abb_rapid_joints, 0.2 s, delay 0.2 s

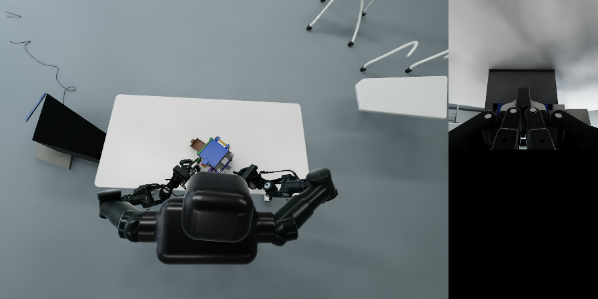R joints 56 -41 -26 108 -113 -8 -23, 275 -113 68, 42 57 -71, -80 60 0, 3. L joints -21 28 -9 -96 138 9 30, 336 95 77, 73 -48 -50, -60 -79 -12, 17. Camera 10 -45 1283, 31 0 -95, 2 -100 1
T_ROB_R: MoveAbsJ [56.2,-41.0,-26.0,108.4,-113.3,-7.7,-23.3], vmax, fine, tool0;
T_ROB_R: g_MoveTo 3.0;
T_ROB_L: MoveAbsJ [-20.6,28.2,-8.8,-95.6,137.8,8.5,29.9], vmax, fine, tool0;
T_ROB_L: g_MoveTo 17.0;

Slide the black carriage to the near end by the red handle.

T_ROB_R: g_MoveTo 3.1;
T_ROB_L: MoveAbsJ [-19.9,27.8,-8.5,-93.5,139.8,11.8,28.8], vmax, fine, tool0;
T_ROB_L: g_MoveTo 31.6;
